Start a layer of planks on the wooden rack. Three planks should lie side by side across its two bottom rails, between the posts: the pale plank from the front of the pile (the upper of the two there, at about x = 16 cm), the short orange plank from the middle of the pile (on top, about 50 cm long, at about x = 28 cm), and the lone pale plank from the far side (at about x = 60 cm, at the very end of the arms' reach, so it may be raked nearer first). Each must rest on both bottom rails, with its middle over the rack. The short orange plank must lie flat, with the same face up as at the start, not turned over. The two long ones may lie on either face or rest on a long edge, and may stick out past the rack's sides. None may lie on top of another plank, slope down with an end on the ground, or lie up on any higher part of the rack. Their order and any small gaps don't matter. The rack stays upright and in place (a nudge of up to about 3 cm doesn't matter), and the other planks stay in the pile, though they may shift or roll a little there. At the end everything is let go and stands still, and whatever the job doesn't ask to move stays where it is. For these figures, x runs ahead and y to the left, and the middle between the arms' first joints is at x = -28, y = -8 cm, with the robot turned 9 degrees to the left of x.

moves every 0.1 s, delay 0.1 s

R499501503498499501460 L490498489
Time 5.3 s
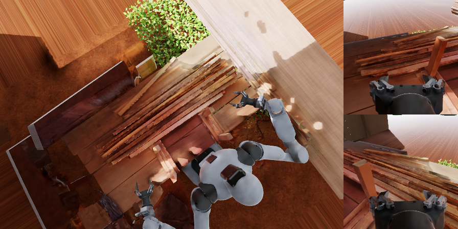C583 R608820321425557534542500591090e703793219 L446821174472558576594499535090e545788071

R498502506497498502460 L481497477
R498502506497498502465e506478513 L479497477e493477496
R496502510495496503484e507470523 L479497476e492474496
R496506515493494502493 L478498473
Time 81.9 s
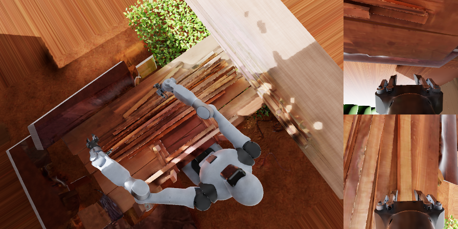C583 R460881355453587516439455565044e560788290 L338837250444565551434502425046e455762166

R498503497
R499503499
R501504498
R501504495497499499500
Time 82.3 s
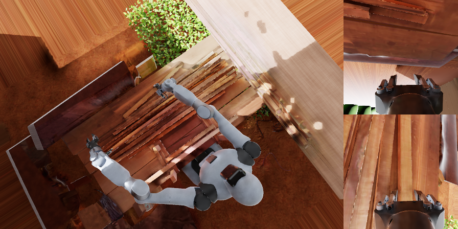C583 R460882354453587516439455565044e560789289 L338837250444565551434502425046e455762166

R502504495496498499500
R501504497497499499500
R501504498
R500504498
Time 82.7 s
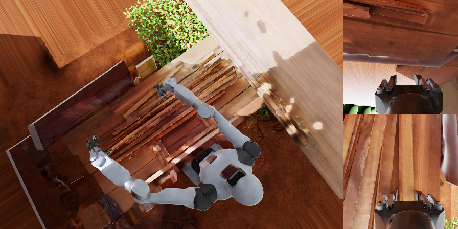C583 R460882354452587513439456566044e561790289 L338837250444565551434502425046e455762166

R500504498
R501504499
R500503499
R500503499
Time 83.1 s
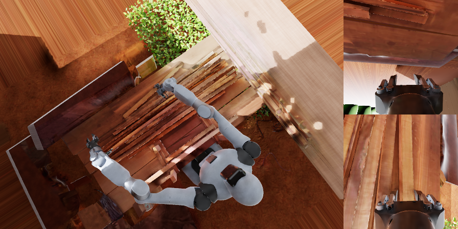C583 R460882354452587513439456566044e561790289 L338837250444565551434502425046e455762166

R500503499
R500503499
R500503499
R500503499
R500503499
R500503499
R499501500501500500500
R497499502503501500500
R498501501
R500503500
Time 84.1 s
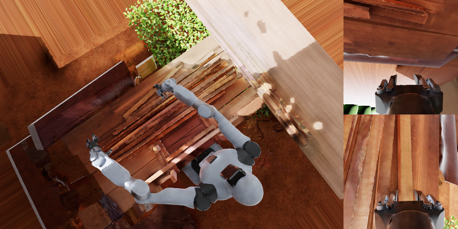C583 R459882354452586516440455566044e561790290 L338837250444565551434502425046e455762166

R500503501
R501503501
R502503500
R502503500
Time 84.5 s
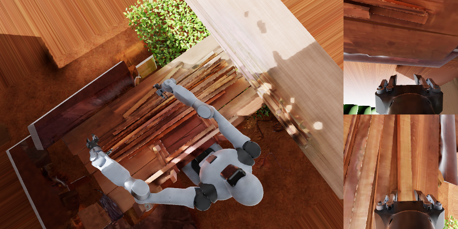C583 R459882354452586516440454565044e560790289 L338837250444565551434502425046e455762166

R501503499
R502503500
R502503500
R502503500
R502503500
R502503500
R502503500
R502503500
R502503500
R502503500500500500460
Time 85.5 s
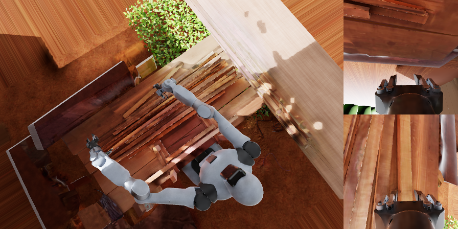C583 R459882354452586516440454565044e560790289 L338837250444565551434502425046e455762166

R502503500500500500460
R500500500500500500462
R500500500500500500462
R500500500500500500462
hold
R500498500
R500496500
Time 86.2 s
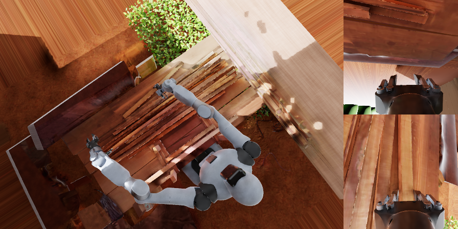C583 R459882354452586516440454565038e561789290 L338837250444565551434502425046e455762166

R500491500
R499487500
R498480502
R496473504
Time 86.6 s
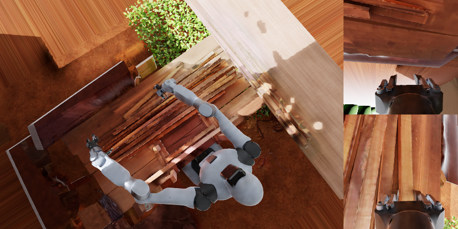C583 R460881352454587515439456566038e564786293 L338837250444565551434502425046e455762166

R496467504
R498465502
R499465499
R500465497
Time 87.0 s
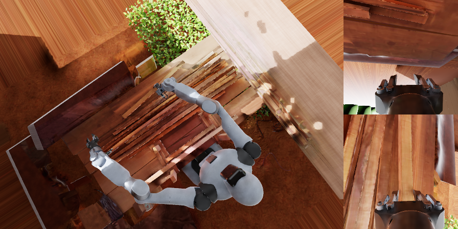C583 R461871352453587515439456566038e568779297 L338837250444565551434502425046e455762166

R498476498
R497486501
R497493503
R498493504
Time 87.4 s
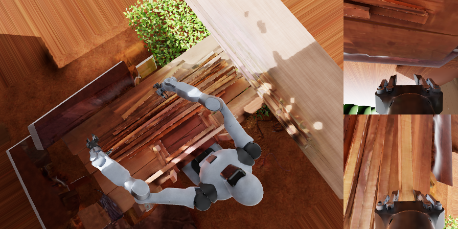C583 R461867350453587515438456565038e571774300 L338837250444565551434502425046e455762166

R498492505
R498492505
R498493504
R499496502
R499498501
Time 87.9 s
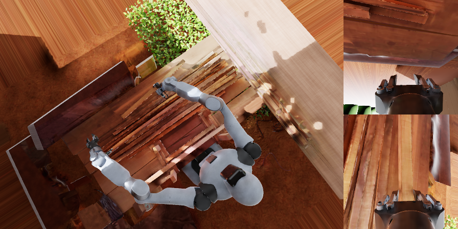C583 R460865351452587516439455565038e571774300 L338837250444565551434502425046e455762166

hold
hold
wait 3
R504493493499500499490
R509486487
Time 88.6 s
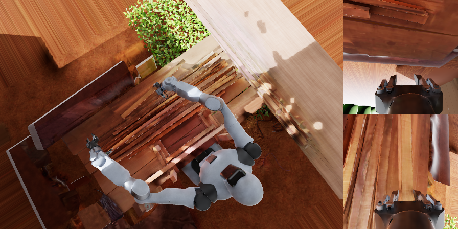C583 R461864351453587516439455566038e573771301 L338837250444565551434502425046e455762166

R515474476498501498490
R520468467496501497490
R520462459496500497490
R522461457496500497490
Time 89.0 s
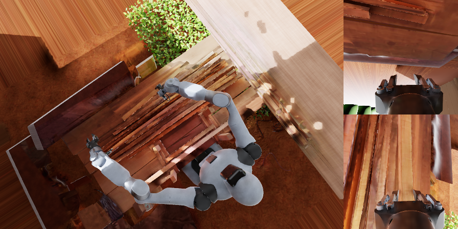C583 R469852341457589514440460569038e582760305 L338837250444565551434502425046e455762166

R522461457496500497490
R522461458495501497490
R522461459496501497490
R522461460496500498490
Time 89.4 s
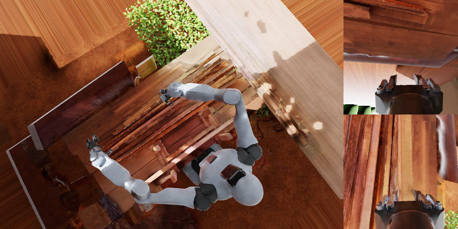C583 R478837326461592510441467573038e592747306 L338837250444565551434502425046e455762166

R522461459496500498490
R523461460496501497490e517458488
R523460460496501497490e515453483
R524460465498501497490
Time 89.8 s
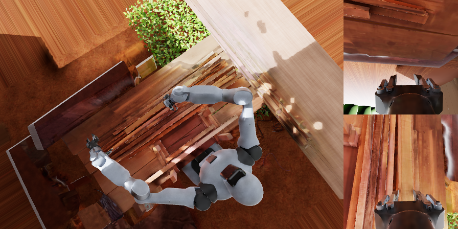C583 R487821309465594504441475576038e600733303 L338837250444565551434502425046e455762166

R525463465497501496490
R525464462496501496490e513450469
R525465462498501497490e514447462
R527468464499501497490
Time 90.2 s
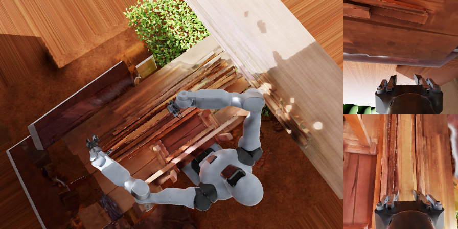C583 R497805293469595499442482579038e606716293 L338837250444565551434502425046e455762166

R526479467
R523487469499500498490e515472471
R522492471e514475471
R514495483
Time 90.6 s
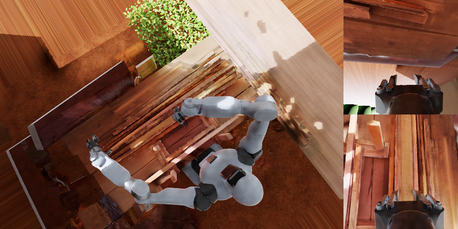C583 R506798280472596498442485580038e612703281 L338837250444565551434502425046e455762166

R514498482
R518501475e511483476
R522499466499500499490e514479468
R515499481
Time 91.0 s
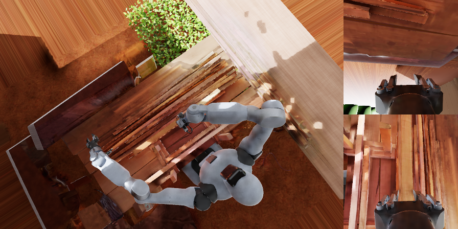C583 R512797270472596497442485580038e617697273 L338837250444565551434502425046e455762166

R515502483
R518503476e511485471
R522501467e514481461
R515501481
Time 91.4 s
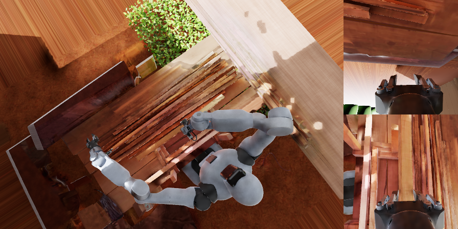C583 R518797260472596497442485580038e621692263 L338837250444565551434502425046e455762166

R515505482
R518507475e510489467
R522507468e512487456
R515504483
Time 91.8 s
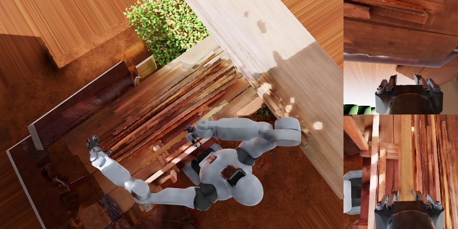C583 R525798250472596497442485580038e624688253 L338837250444565551434502425046e455762166

R512515488
R511526485e495496486
R515533479e492496485
R511520489
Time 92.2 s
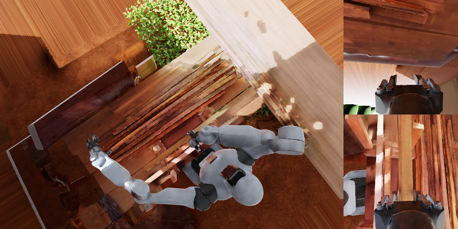C583 R529806245472596498443485580038e624686246 L338837250444565551434502425046e455762166

R505523496
R499531499
R503540498
R504527499e485506524
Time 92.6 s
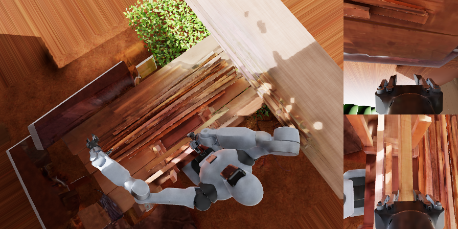C583 R529817244471596499442484580038e618686247 L338837250444565551434502425046e455762166

R503526500e484509531
R499532499
R501540499
R503527499e482513530
